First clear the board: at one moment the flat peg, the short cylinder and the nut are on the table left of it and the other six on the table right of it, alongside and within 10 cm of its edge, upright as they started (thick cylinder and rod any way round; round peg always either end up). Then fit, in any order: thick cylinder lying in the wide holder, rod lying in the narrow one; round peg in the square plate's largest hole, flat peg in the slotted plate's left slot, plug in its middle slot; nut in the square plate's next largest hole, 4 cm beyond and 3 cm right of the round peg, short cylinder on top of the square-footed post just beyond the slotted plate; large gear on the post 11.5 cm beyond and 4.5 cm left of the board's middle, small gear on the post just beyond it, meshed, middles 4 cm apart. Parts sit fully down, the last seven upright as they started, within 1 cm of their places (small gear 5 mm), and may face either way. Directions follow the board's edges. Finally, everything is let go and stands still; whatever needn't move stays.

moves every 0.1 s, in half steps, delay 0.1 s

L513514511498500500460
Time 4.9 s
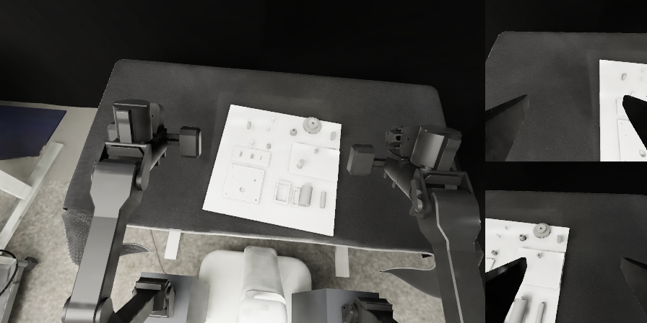C565 R583647331505565576600500494087 L459647342506564577600499492087

L526528524498502500460
L550552541494504501460
L565566552492506501479
L576580561488508501500
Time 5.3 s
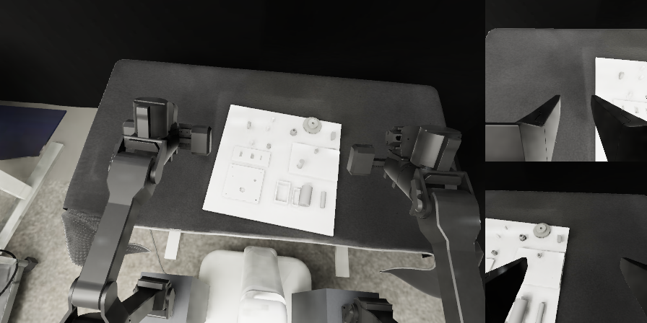C565 R583648331505565576600500494086 L466654348508566575600499490029

L577578563488508503500
L581580564486510503500
L581578564488510503500
L581578564486510501500
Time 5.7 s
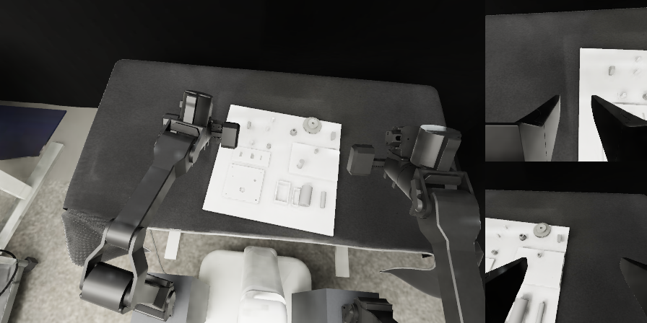C565 R583648331504565576600500494086 L482671360511573568599500484028

L583578564486510501500
L583576564488510501500
L579576563488508501500
L568566554492506501500
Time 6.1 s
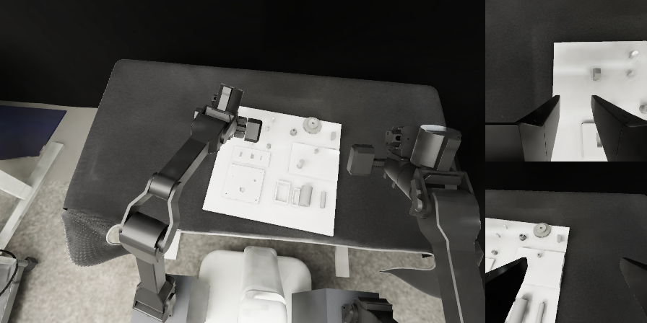C565 R583648331504565576600500495086 L497688372514579560597500478028

L559554546494506501500
L539540530
L526522522
L513510509
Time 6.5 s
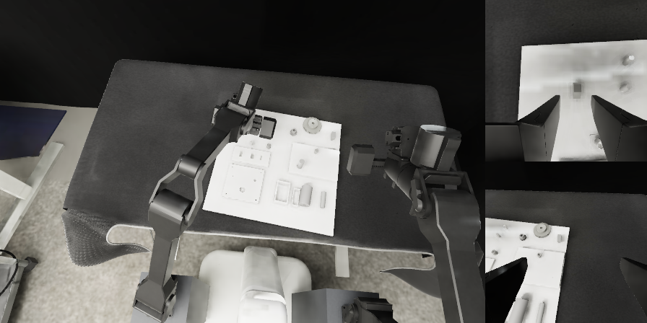C565 R583648331504565576600500495086 L508698380515581556597500474028

L502504504
hold
hold
hold
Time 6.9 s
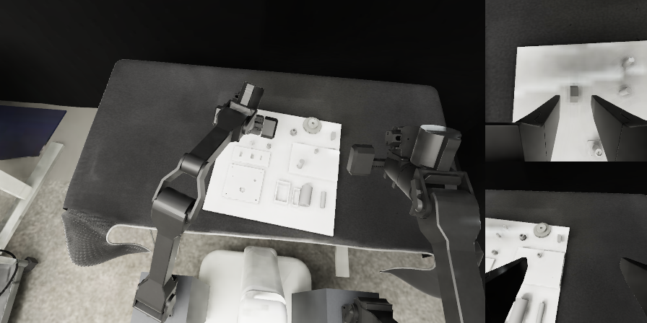C565 R583648331504565576600500495086 L508699381515581556597499474028

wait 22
L500496502
hold
hold
hold
hold
L502504498
hold
L505516506
L503532514498502500500
L506538516
L504534518
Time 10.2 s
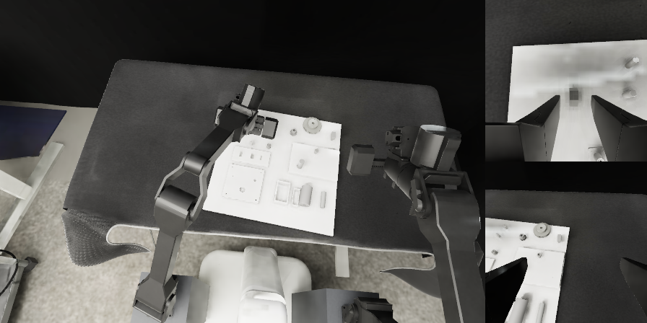C565 R583648331504565576600500495086 L509703382515582556597499474028

L503524514
L501516510
L502510502500500500477
L500504500500500502477
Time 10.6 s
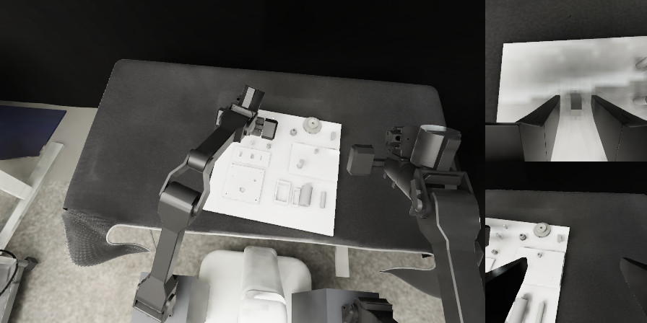C565 R583648331504565576600500495086 L510708384516582555597499474022

L500500500500500502490
L498496502
hold
hold
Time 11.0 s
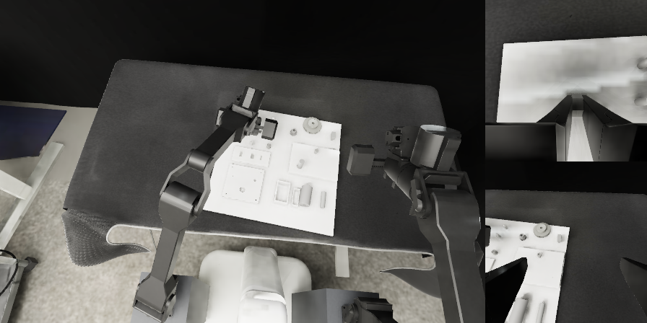C565 R583648331504565576600500495086 L510708385515582555597500474007

L498480500
L496462496
L487460493
L475476492
L481492494
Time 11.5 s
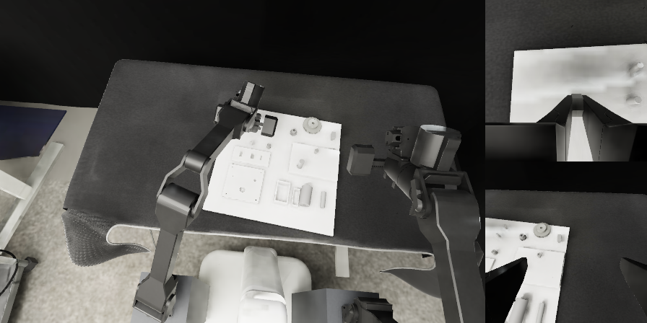C565 R583648331504565576600500495086 L508702384515582556597500474007

L494500499
L500498500
hold
hold
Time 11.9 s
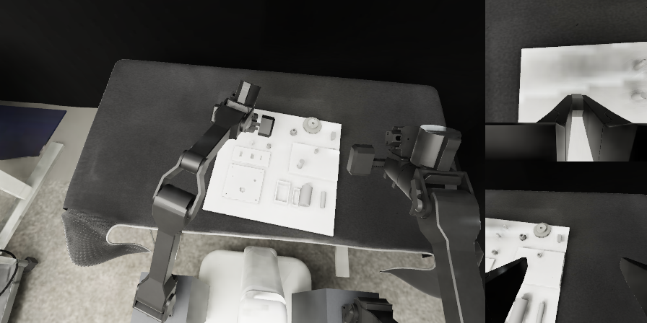C565 R583648331504565576600500495086 L506701383515582555597500474007

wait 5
L502504500
hold
hold
L479506492
L456508484
L423514471500496500500
L398516466500492500500
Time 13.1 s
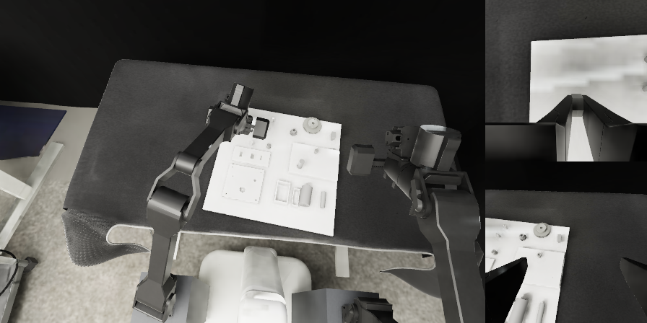C565 R583648331504565576600500495086 L500702381515582555597500474007

L398520464500492500500
L410522467500494500500
L440522480
L461524488
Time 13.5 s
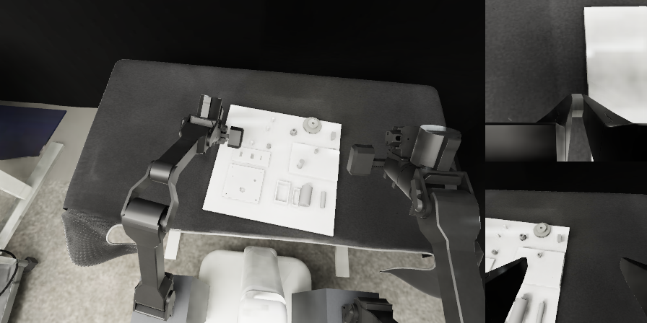C565 R583648331504565576600500495086 L482706375512582556598500479007

L483520494
L494518497
L500506500
L500504500
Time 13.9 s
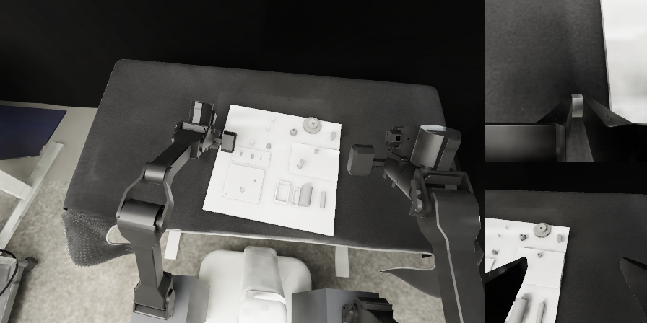C565 R583648331504565576600500495086 L478709373512582556598500480007

hold
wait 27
L500502500498500500514
L498500500498498500514
L500500500500500500510
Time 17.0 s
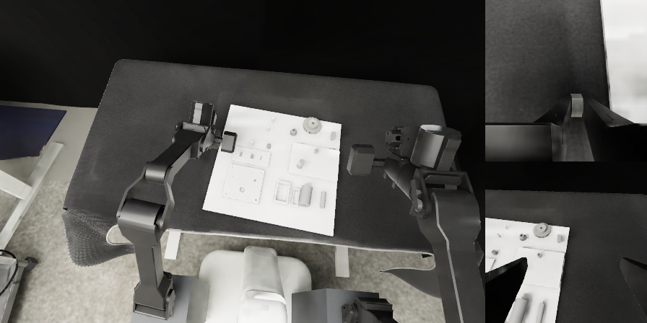C565 R583648331504565576600500495086 L478709373512582556598500479017

hold
hold
hold
hold
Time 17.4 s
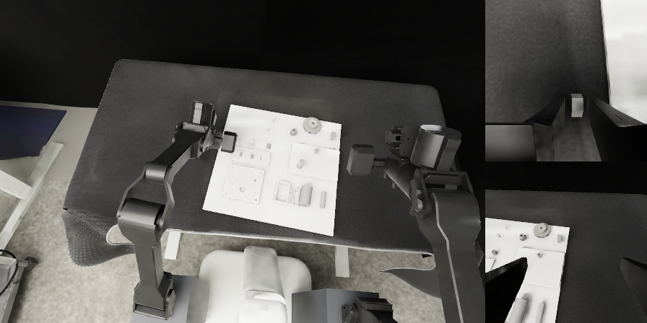C565 R583648331504565576600500495086 L478710373512582556598500480020

L501488492
L497474488
L506464483500500500513
L512464481500500500513
L548476479500508500506
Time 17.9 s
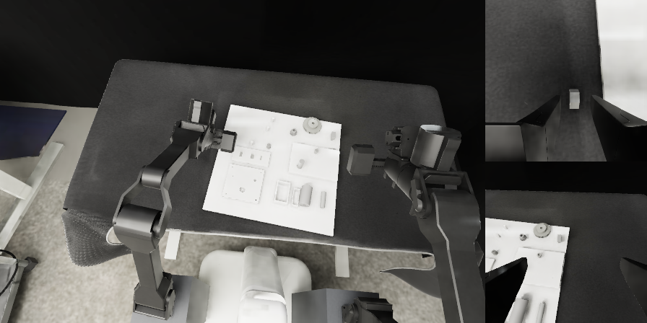C565 R583648331504565576600500495086 L479704371512582556598499479031

L581488482500514500500
L608494479500524500500
L619494480500532500500
L622494478500534500500
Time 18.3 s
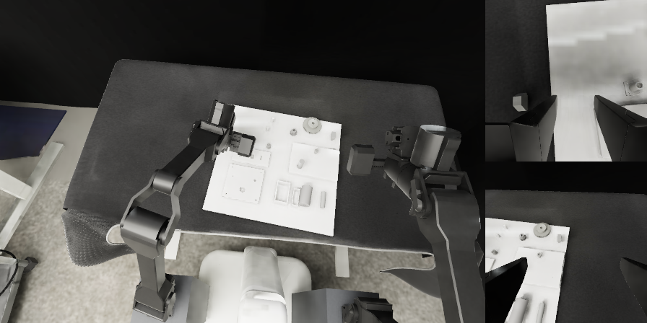C565 R583648331504565576600500495086 L495702367519582554595499468034

L618494478500532502500
L603496480500526500500
L583494486502518500500
L557498488500510500500
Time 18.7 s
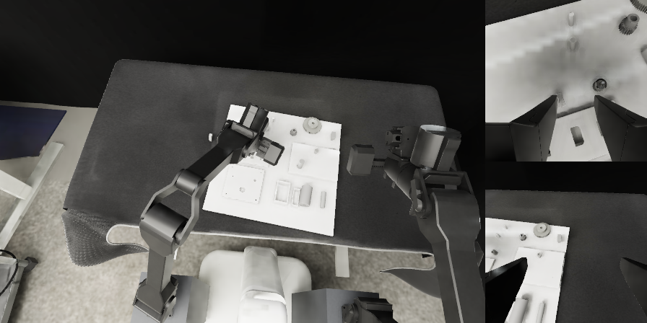C565 R583648331504565576600500495086 L517701363530582549586499449034

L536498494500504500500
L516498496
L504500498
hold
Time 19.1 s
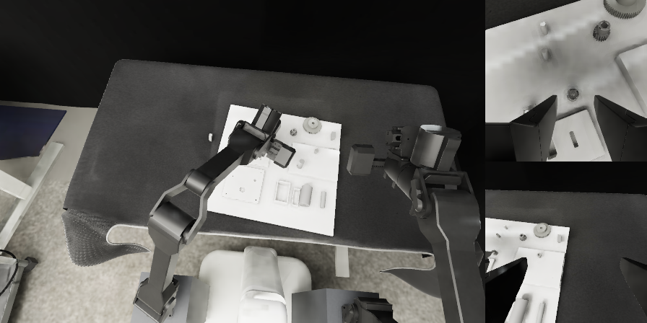C565 R583648331504565576600500495086 L524701362532582548584499446034

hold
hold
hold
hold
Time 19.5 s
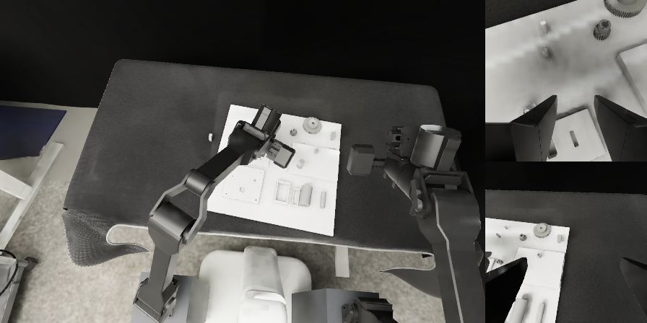C565 R583648331504565576600500495086 L524701362532582548584499446034

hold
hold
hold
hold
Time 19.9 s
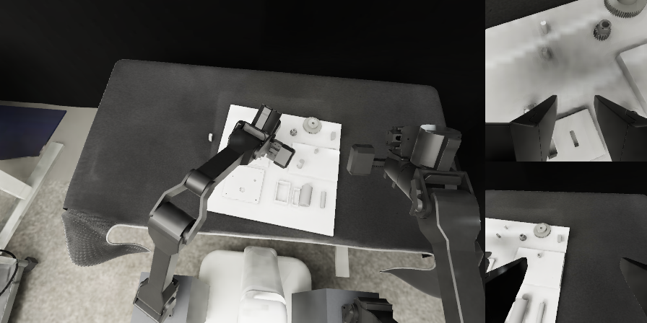C565 R583648331504565576600500495086 L524701362532582548584499446034

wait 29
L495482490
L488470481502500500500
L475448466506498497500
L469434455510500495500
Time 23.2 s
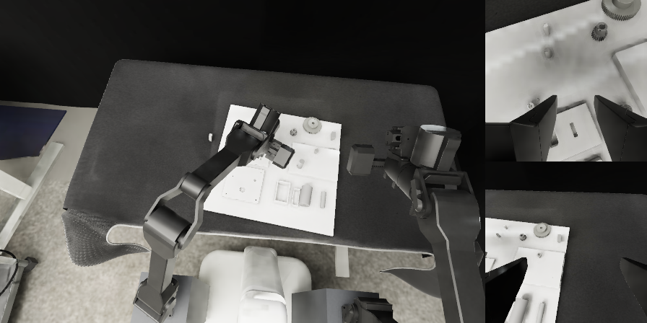C565 R583648331504565576600500495086 L522696360532581549584499446034

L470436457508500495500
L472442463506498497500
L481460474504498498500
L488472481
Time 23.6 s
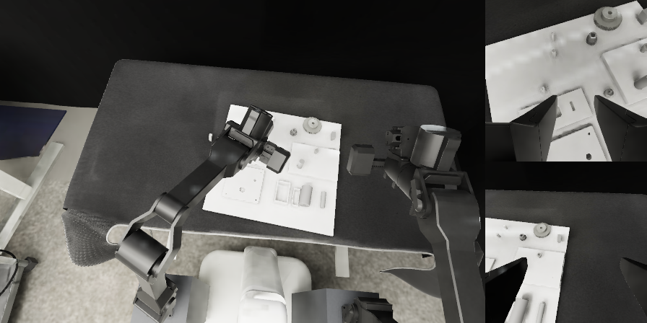C565 R583648331504565576600500495086 L517683352534577554585500447034

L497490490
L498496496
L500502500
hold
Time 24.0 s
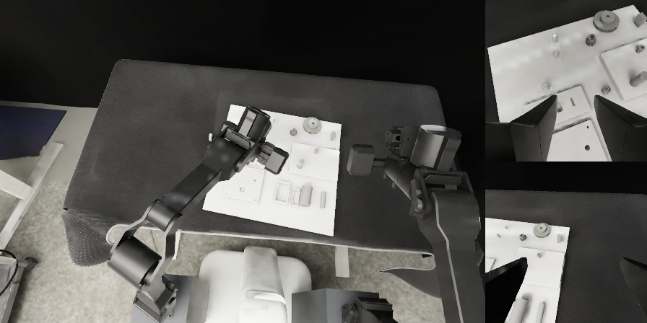C565 R583648331504565576600500495086 L516681350534577554585500447034

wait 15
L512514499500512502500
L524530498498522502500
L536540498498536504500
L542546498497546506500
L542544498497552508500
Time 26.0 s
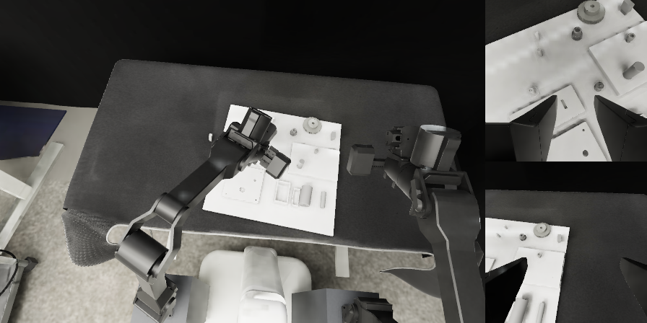C565 R583648331504565576600500495086 L521687350542578546574500433034

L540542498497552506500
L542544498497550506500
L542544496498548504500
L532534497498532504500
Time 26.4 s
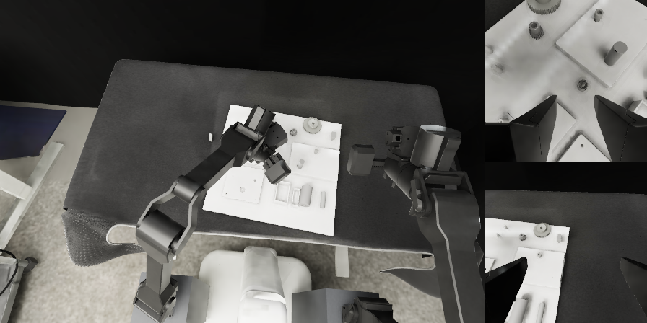C565 R583648331504565576600500495086 L528696350551581527546500411034

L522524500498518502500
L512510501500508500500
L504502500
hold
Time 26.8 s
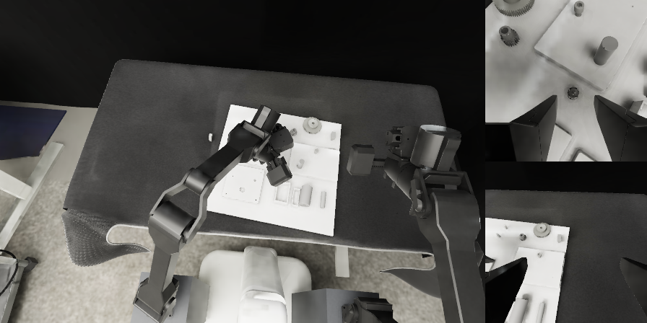C565 R583648331504565576600500495086 L532701349554582520535500406034

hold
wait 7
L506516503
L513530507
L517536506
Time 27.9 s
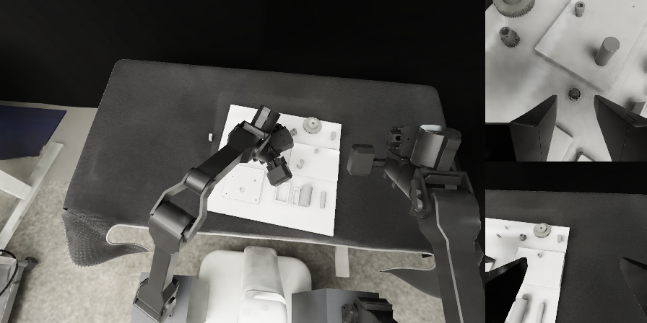C565 R583648331504565576600500495086 L533702350554582520535500406034

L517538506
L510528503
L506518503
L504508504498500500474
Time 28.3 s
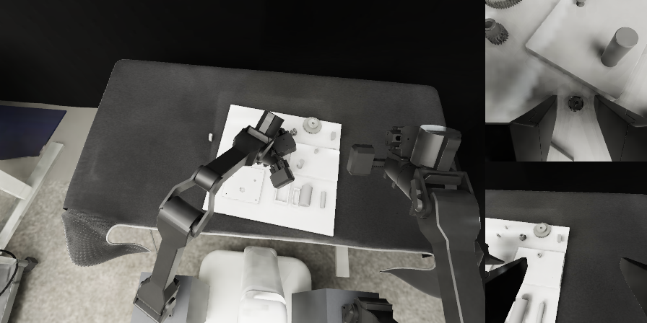C565 R583648331504565576600500495086 L536708351554582520534500406034

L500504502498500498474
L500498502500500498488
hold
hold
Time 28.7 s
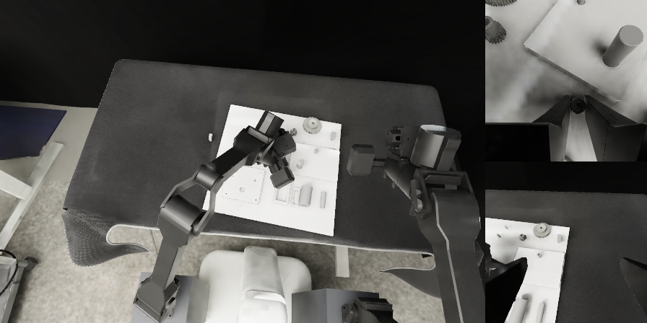C565 R583648331504565576600500495086 L536709351554582519534499406011

hold
L498482498500500502504
L494462499
L486464501
L476476502
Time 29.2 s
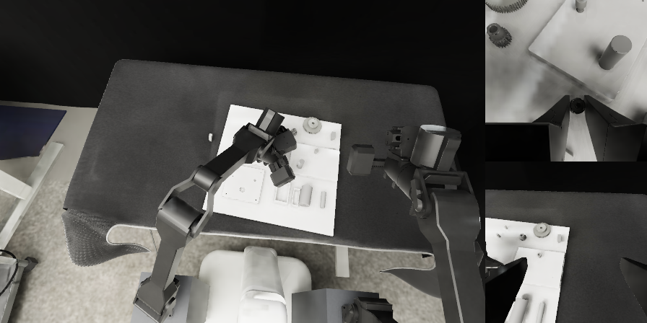C565 R583648331504565576600500495086 L535705351554582519535499406011

L482492502
L494498499
hold
hold
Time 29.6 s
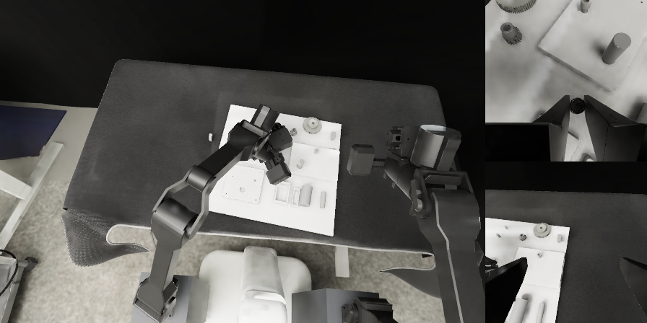C565 R583648331504565576600500495086 L532703351554582519535499406011

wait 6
L478502502500492500500
L456504506500486500500
L425504509500470498500
L403506514500454498500
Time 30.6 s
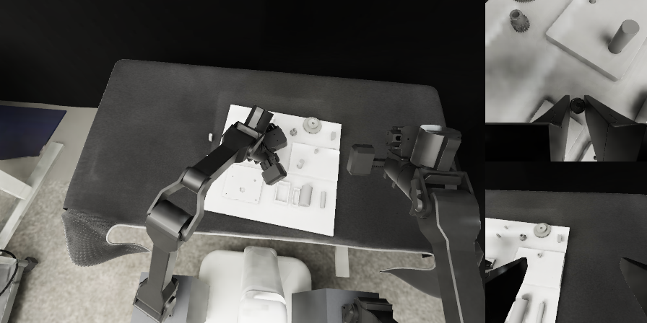C565 R583648331504565576600500495086 L526703351552582523541499409011

L395510512500444500500
L399508514500442500500
L405506511500442500500
L406506509500444500500
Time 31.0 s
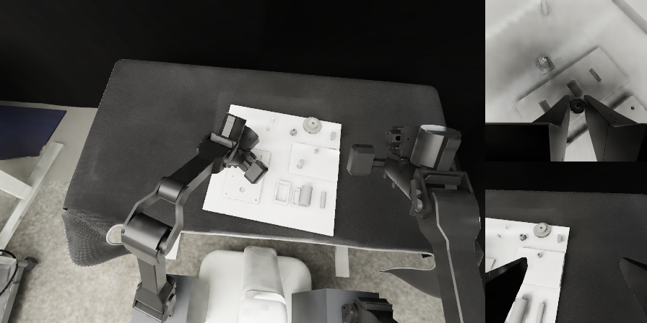C565 R583648331504565576600500495086 L506705353540582540571499430011

L399506512500442498500
L398508510500442498500
L399510512500450500500
L406514509500458500500
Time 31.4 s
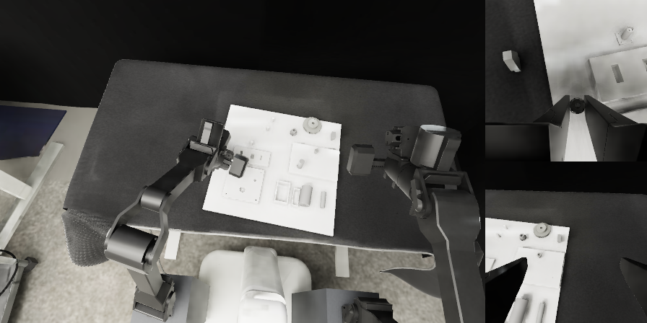C565 R583648331504565576600500495086 L487706355521582553593499463011

L438518506500476500500
L460520504500488500500
R502504500 L482518504
L494516503
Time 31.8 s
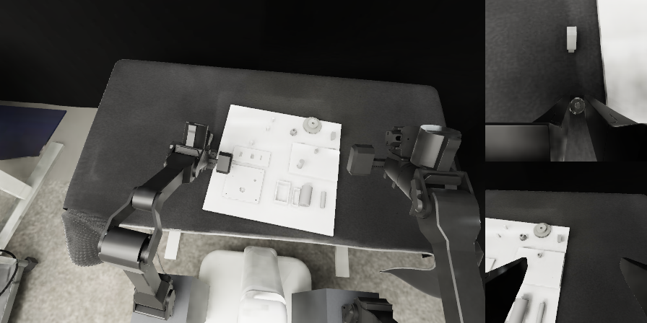C565 R583648331504565576600500495086 L475710356512582556598500479011

L500508500
hold
hold
hold
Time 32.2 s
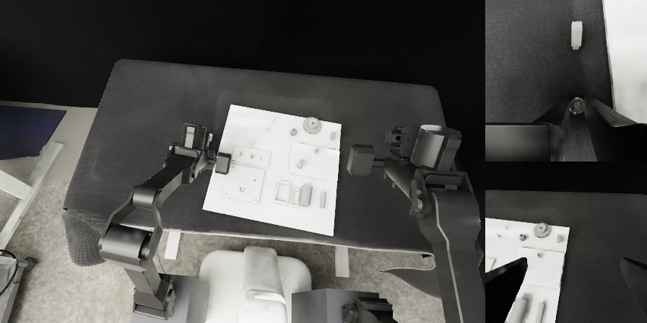C565 R583648331504565576600500494086 L474711357512582556598500479011

hold
L502500500500500500515
L498500500500498500515
L500500500500498500510
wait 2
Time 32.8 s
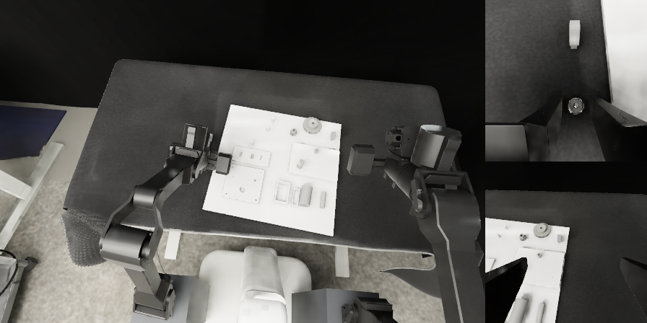C565 R583648331504565576600500494086 L475711356512582556598500479025

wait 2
R493512515498500500467 L495484492
R489526529498498500467 L497468486
R481548552496496500480 L483444470
R476566567492496501500 L468426459
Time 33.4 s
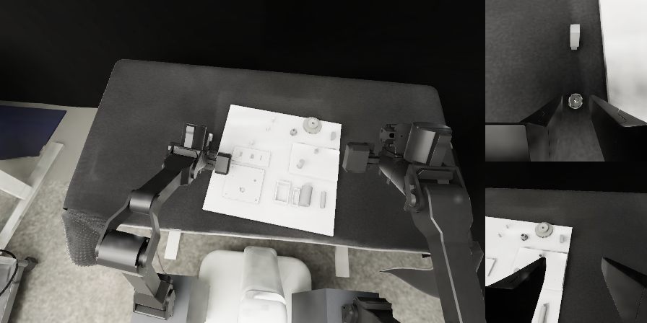C565 R581651334503566575600500496050 L474707354512582556598500479024

R472576579490494499500 L449410447502498500500
R468580584488492499500 L438406440504498500500
R470578587488492499500 L429400435506496499500
R468578586486492499500 L429402435506496499500
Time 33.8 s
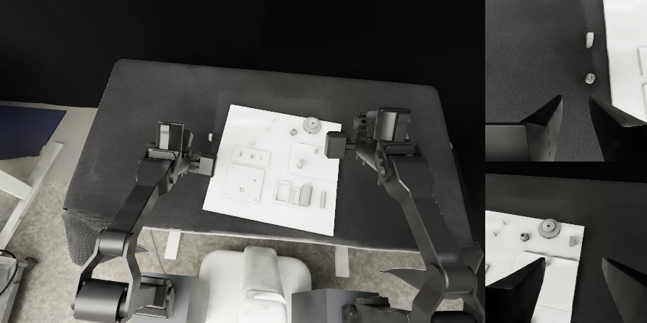C565 R575667350500571570600500500052 L463689344511581558598500481024

R470578587486492499500 L429400437506496497500
R468578586486492499500 L429400437506496497500
R470576583488492499500 L433400436506496499500
R470576581490492499500 L433400436506496501500
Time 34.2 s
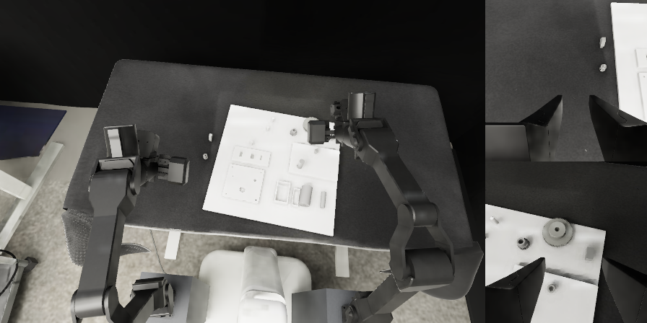C565 R569683367497578562600500506052 L449669332510579561599499484024

R473564571492494501500 L442412445506496499500
R478554558494496501500 L451426453
R486534540 L469452469
R491522527 L480466480
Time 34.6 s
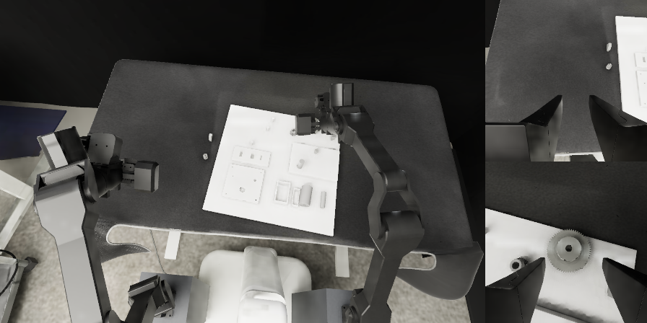C565 R564696380494581558600501510052 L438652322509577563599499487024

R495510513 L491484491
R498502504 L498494498
L500498502
hold
